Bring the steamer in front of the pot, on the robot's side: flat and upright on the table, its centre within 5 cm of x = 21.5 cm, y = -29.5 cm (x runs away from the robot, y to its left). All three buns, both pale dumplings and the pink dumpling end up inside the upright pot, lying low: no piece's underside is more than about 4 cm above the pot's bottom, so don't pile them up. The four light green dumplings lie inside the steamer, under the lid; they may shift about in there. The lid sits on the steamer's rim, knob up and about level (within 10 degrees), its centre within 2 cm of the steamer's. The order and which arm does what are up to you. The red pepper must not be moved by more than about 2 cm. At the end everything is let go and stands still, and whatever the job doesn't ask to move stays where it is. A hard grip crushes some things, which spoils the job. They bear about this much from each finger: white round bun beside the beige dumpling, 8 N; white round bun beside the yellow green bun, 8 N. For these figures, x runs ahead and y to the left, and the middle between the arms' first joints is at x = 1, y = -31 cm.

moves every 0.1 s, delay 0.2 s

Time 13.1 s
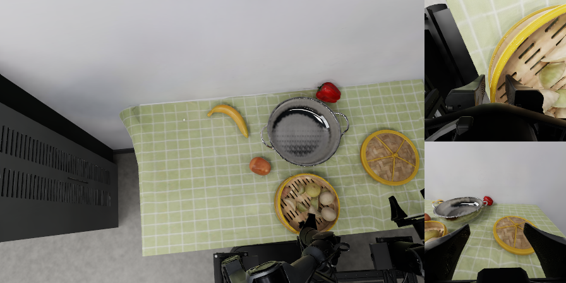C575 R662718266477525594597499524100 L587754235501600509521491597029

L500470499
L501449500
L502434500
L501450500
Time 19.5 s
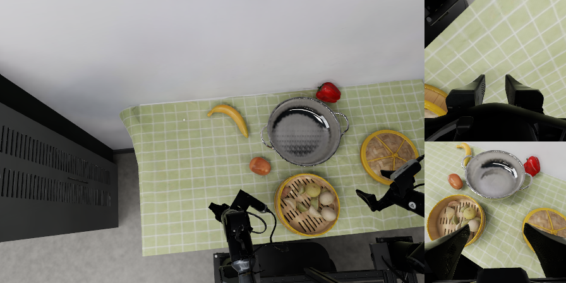C575 R625716275469587537579502561100 L518732250499600510415494552029

R458527497487491482500
R461529494488491482500
R465529492490492483500
R470528491492493484500
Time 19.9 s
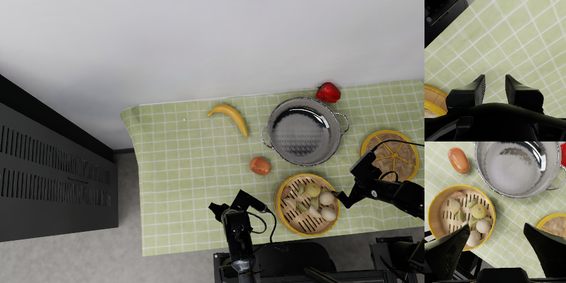C575 R609725274482597519571499570100 L518732250499600510415494552029

R476525490494494486500
R482521491495495488500
R487517493496496490500
R493511496498498493500
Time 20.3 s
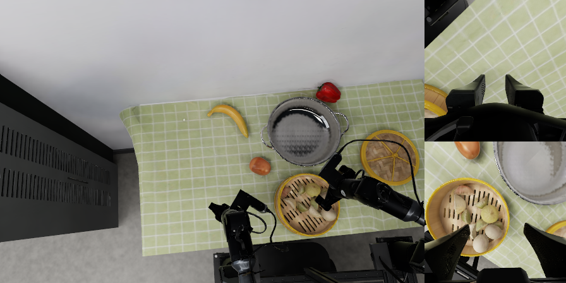C575 R599734271495599510565496576100 L518732250499600510415494552029

R499506498499499495500
R502502499500500497500
R503501500
R503501500
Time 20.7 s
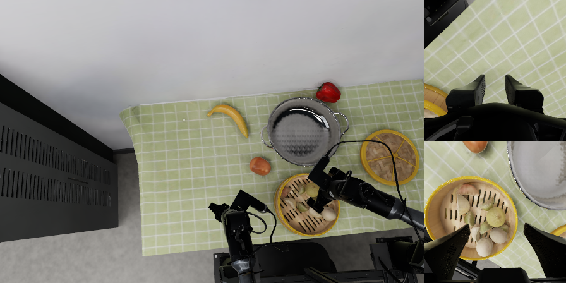C575 R596736270499600508564495577100 L518732250499600510415494552029

R503501500
R503501500
hold
hold
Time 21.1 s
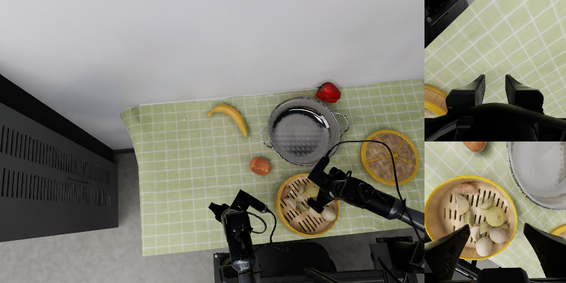C575 R597736270500600508564494577100 L518732250499600510415494552029

hold
hold
hold
R500504500499500499464
R499507500498499499464
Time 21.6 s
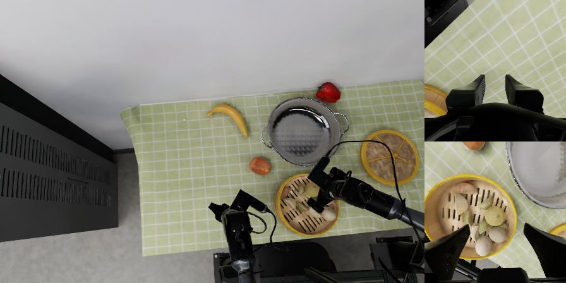C575 R597736270500600508564494577100 L518732250499600510415494552029

R499510500497499498477
R499511500496499498500
R499512499496499499500
R499513498496499499500
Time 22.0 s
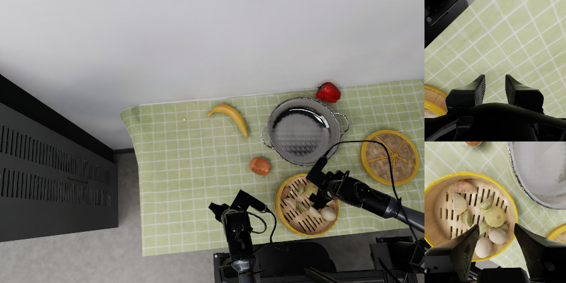C575 R597739270503600506563493577065 L518732250499600510415494552029

R500518500497500500500
R501523501
R501527502
R499528502
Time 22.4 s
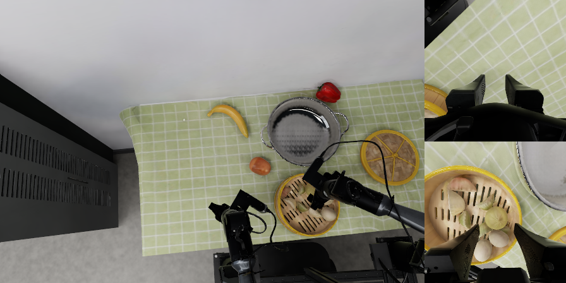C575 R598744270506600504562493578064 L518732250499600510415494552029

R499523502
R499517502
R499510502
R499506502
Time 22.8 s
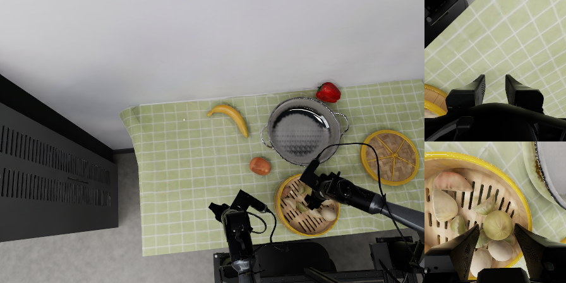C575 R598752270506600503562494579064 L518732250499600510415494552029

R500504502
R500503502
R501503502
R501503501
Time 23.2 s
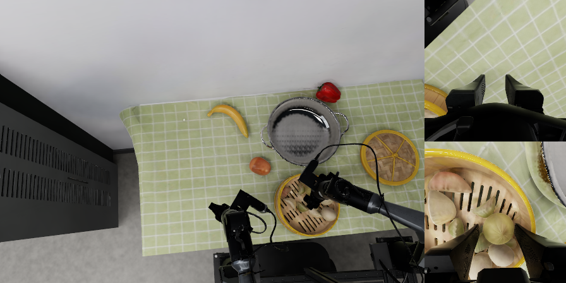C575 R598753270506600503562494579064 L518732250499600510415494552029

R500502501499501501477
R499501500499500501477
R499500500500500501489
hold
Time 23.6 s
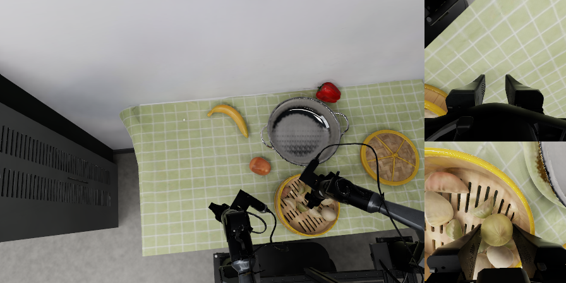C575 R598754270505600503563495578044 L518732250499600510415494552029

hold
hold
R500488499
R499477498
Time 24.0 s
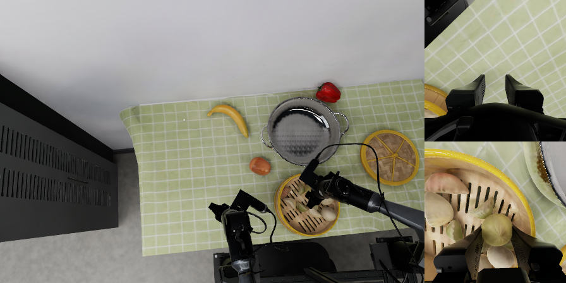C575 R598754270504600503563495578044 L518732250499600510415494552029

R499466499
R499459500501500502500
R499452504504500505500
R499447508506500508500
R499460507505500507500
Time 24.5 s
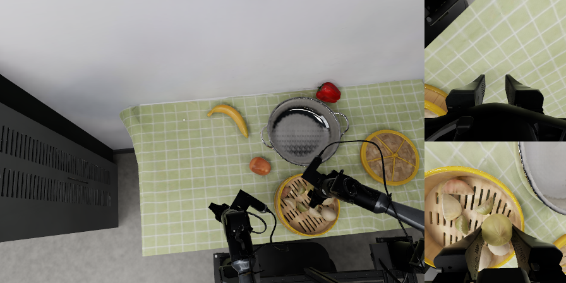C575 R597743271502600505563496578044 L518732250499600510415494552029

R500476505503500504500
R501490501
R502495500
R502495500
